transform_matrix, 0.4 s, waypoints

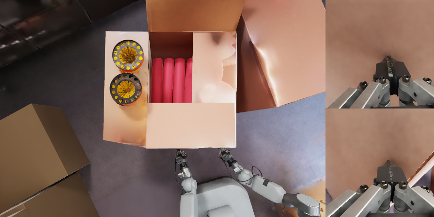R 476 -86 415, 87 34 -37, 46 -82 33, 0. L 544 199 429, 93 1 -37, 17 -90 41, 0. Camera 723 268 1794, 8 -2 -100, -24 -97 0
right matrix: 0.192 0.463 0.865 0.476 0.459 -0.822 0.337 -0.086 0.867 0.332 -0.371 0.415; gripper: 0.000
left matrix: 0.331 0.174 0.927 0.544 0.442 -0.897 0.011 0.199 0.834 0.406 -0.374 0.429; gripper: 0.000

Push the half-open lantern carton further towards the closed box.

right matrix: 0.193 0.470 0.861 0.468 0.458 -0.819 0.345 -0.082 0.868 0.328 -0.374 0.410
left matrix: 0.333 0.183 0.925 0.535 0.441 -0.897 0.019 0.205 0.833 0.402 -0.379 0.419
